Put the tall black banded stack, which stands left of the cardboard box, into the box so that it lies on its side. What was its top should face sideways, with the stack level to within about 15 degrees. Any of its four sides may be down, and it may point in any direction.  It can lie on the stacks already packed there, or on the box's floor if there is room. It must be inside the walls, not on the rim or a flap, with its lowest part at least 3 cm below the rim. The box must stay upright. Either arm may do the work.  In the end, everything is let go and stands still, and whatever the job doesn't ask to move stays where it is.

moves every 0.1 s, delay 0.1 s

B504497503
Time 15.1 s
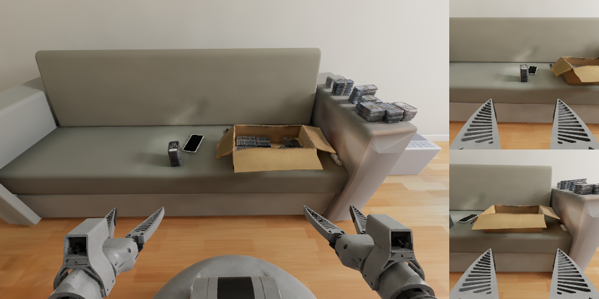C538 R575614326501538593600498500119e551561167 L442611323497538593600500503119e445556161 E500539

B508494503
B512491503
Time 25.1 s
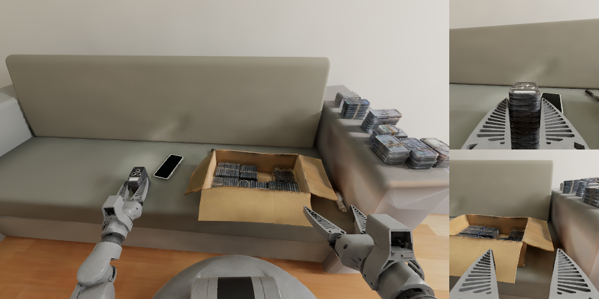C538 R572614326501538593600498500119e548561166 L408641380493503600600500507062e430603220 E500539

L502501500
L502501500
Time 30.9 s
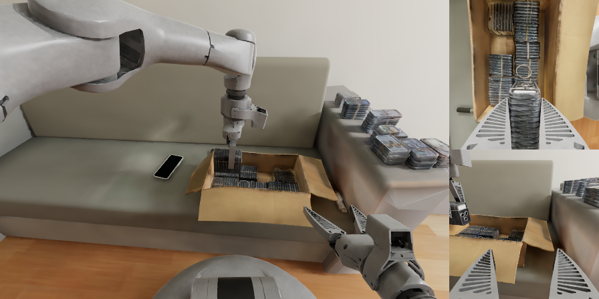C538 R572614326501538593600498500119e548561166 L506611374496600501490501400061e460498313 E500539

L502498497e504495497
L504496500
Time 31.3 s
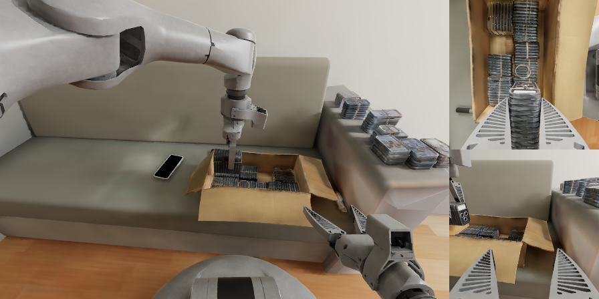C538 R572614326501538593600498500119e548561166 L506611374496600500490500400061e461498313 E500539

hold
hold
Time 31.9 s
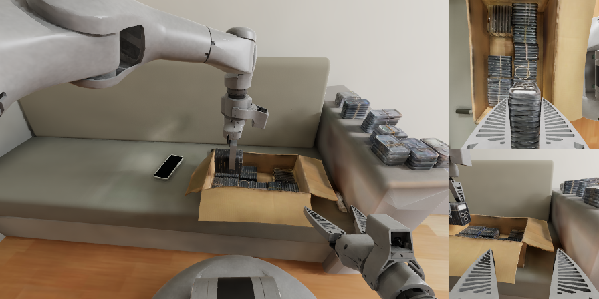C538 R572614326501538593600498500119e548561166 L507611374496600500490500401061e461497312 E500539

L499510500
L498520500
L497529497
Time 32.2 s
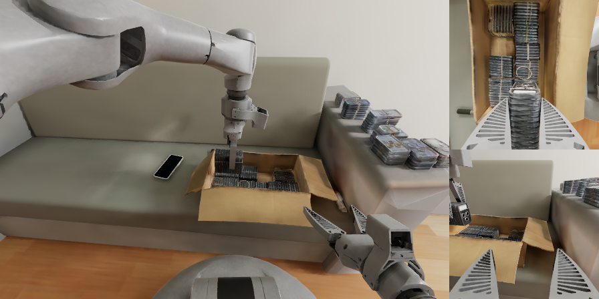C538 R572614326501538593600498500119e548561166 L507613374497600501490501401061e461498313 E500539

L497533497
L498533497
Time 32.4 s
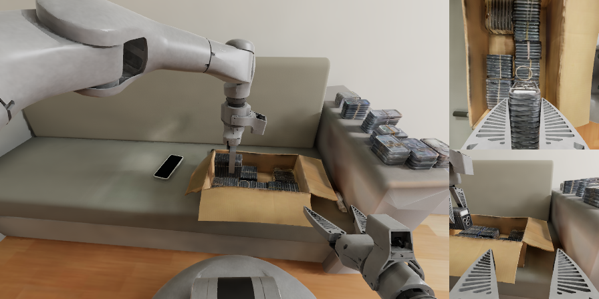C538 R572614326501538593600498500119e548561166 L506619374497600501490501401061e460501314 E500539

L498530498e505512502
L499522498e505507501
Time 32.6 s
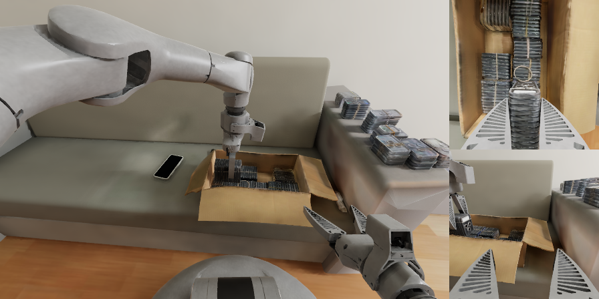C538 R572614326501538593600498500119e548561166 L506625374497600501490500400061e461504315 E500539

L501512499
L501510498
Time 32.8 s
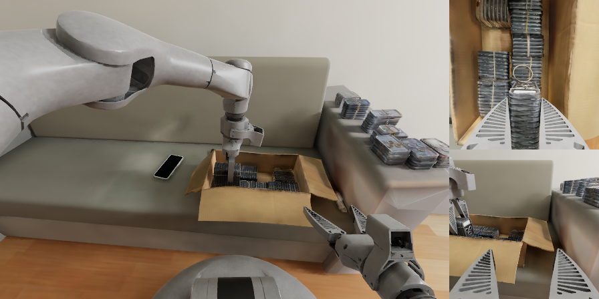C538 R572614326501538593600498500119e548561166 L505628374496600501490500400061e462506315 E500539

L500511498
L500507499
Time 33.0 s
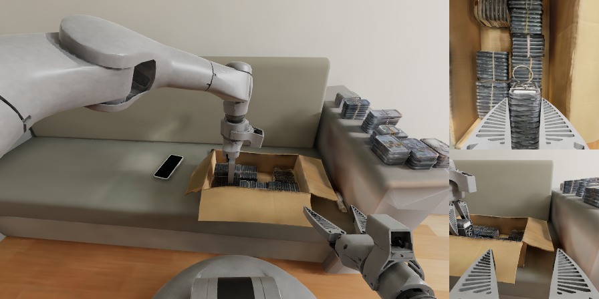C538 R572614326501538593600498500119e548561166 L506630374497600501490500400061e462507315 E500539

L499503499
L499502499
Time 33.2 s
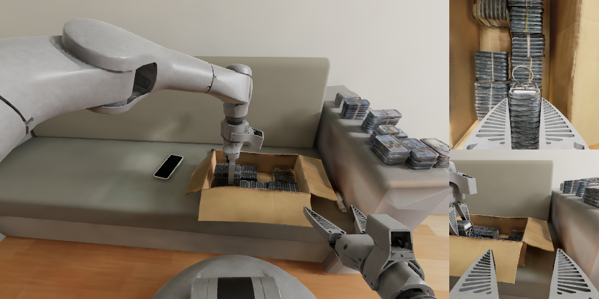C538 R572614326501538593600498500119e548561166 L506631374497600501490500400061e462508315 E500539

L499502499
L499502499
L499501499
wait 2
L499500500501501500530
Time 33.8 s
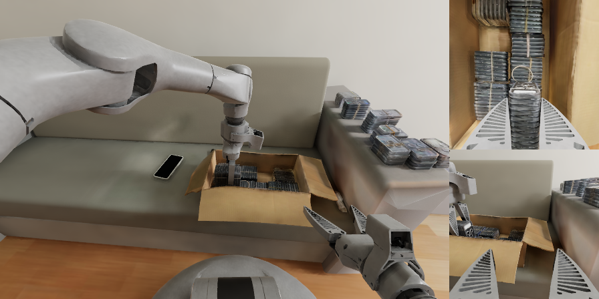C538 R572614326501538593600498500119e548561166 L506631374497600500490500400061e462508315 E500539

L499500500501501500530
L500496501500500500526
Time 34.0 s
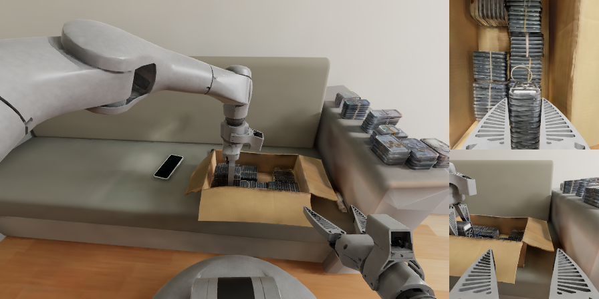C538 R572614326501538593600498500119e548561166 L506632373497600500489500401075e462508315 E500539

L500493502500500500505
L501482500
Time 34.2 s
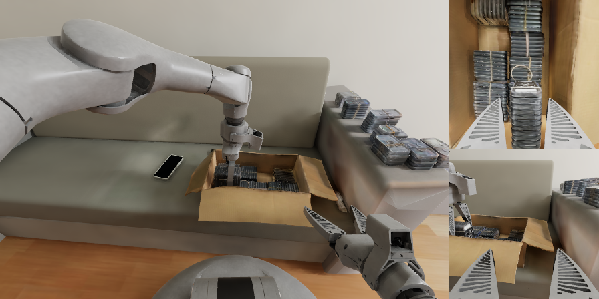C538 R572614326501538593600498500119e548561166 L505631373497600500490500401089e462507315 E500539

L501473500
L501461500
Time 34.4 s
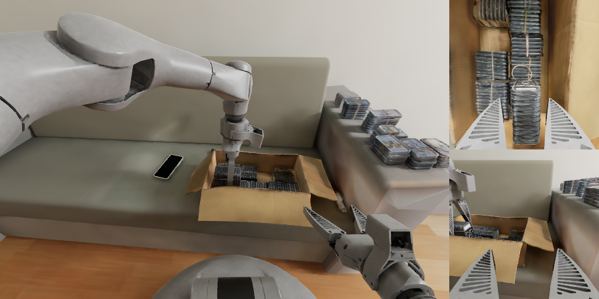C538 R572614326501538593600498500119e548561166 L505628374496600500489500401089e462505315 E500539

L501453499
L502454499e502469488
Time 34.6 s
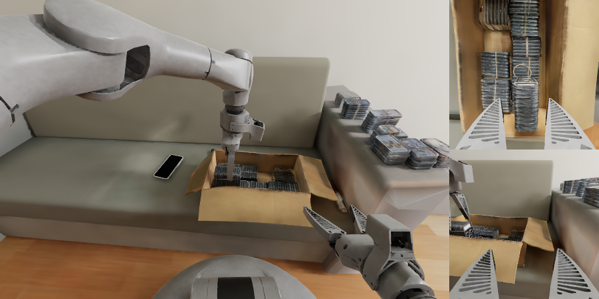C538 R572614326501538593600498500119e548561166 L505620374496600500489500401089e461501313 E500539

L502458499e504472488
L502468501
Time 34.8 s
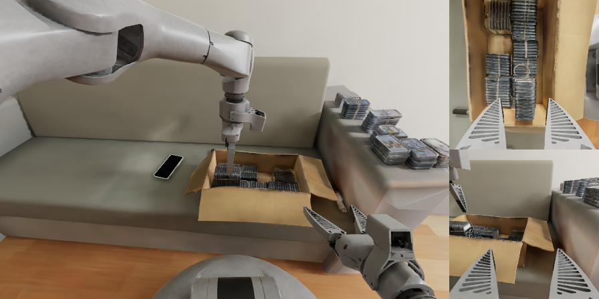C538 R572614326501538593600498500119e548561166 L505611373496600500490500401089e461495311 E500539

L502479500
L502490498
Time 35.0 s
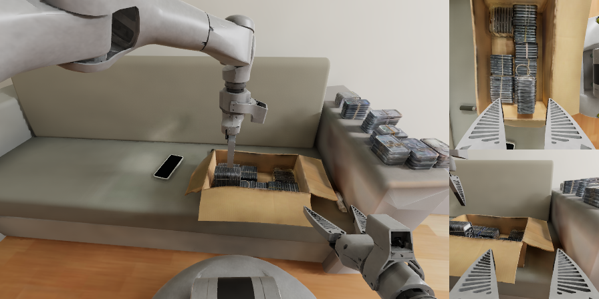C538 R572614326501538593600498500119e548561166 L505606374496600501489500401089e462492310 E500539

L502496498
L502499498
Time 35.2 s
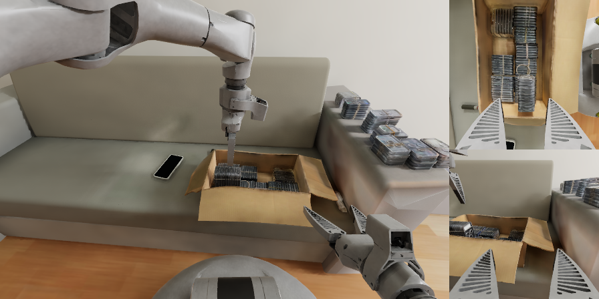C538 R572614326501538593600498500119e548561166 L505604374496600501489501401089e462491310 E500539

L502499498
L501499498
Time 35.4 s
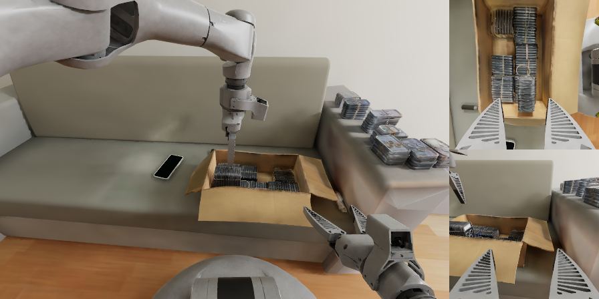C538 R572614326501538593600498500119e548561166 L506604374496600501489500401089e462491309 E500539

hold
hold
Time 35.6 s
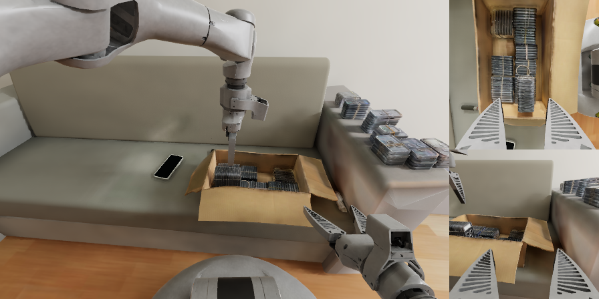C538 R572614326501538593600498500119e548561166 L506604374497600501489500401089e462491309 E500539

hold
hold
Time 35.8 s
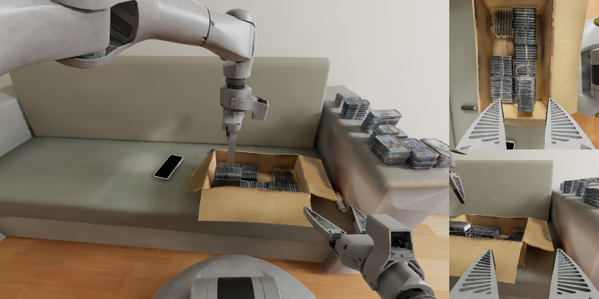C538 R572614326501538593600498500119e548561166 L506604374497600501489500401089e462491309 E500539

hold
hold
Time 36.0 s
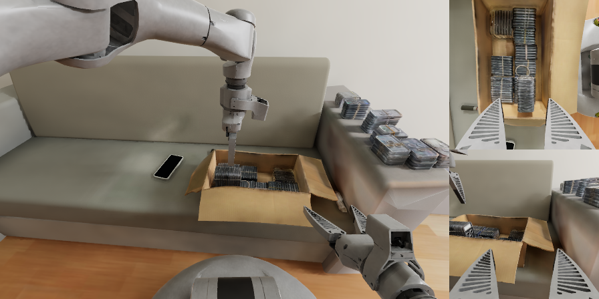C538 R572614326501538593600498500119e548561166 L506604374497600501489500401089e462491309 E500539

hold
hold
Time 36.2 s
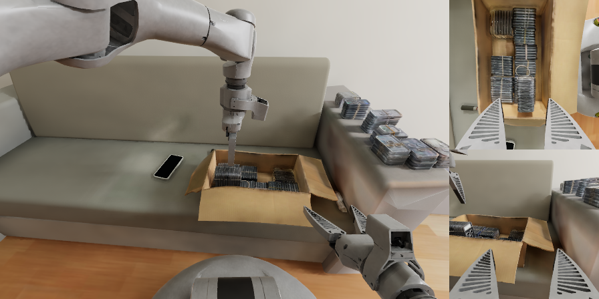C538 R572614326501538593600498500119e548561166 L506604374497600501489500401089e462491309 E500539

hold
hold
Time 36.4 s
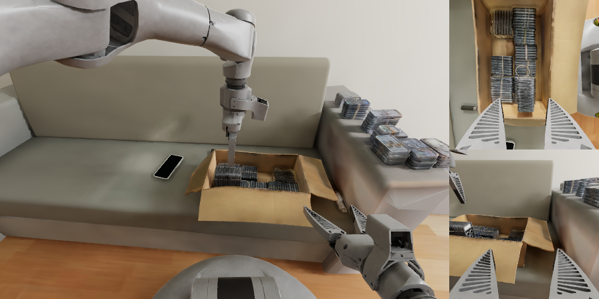C538 R572614326501538593600498500119e548561166 L506604374497600501489500401089e462491309 E500539

hold
hold
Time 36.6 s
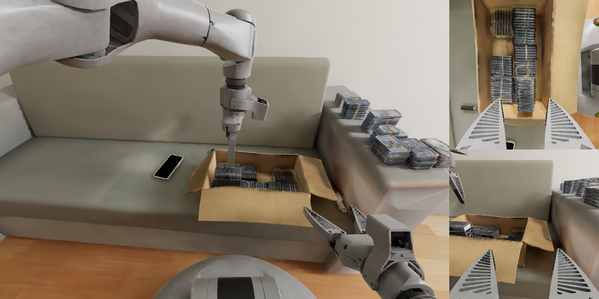C538 R572614326501538593600498500119e548561166 L506604374497600501489500401089e462491309 E500539

done
